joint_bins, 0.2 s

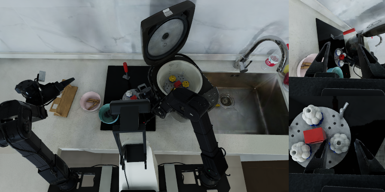R joints 43 121 -54 -37 -20 4, 382 -37 242, 62 29 -73, 42 -91 0, 51. L joints 21 95 -36 -56 -61 -42, 409 313 417, 71 -66 -27, -20 -55 81, 51. Camera 20 -43 1116, 39 0 -92, -3 -100 -1

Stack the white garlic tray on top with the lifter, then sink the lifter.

136 114 119 147 121 132 131 128 128 128 128 128 128 125
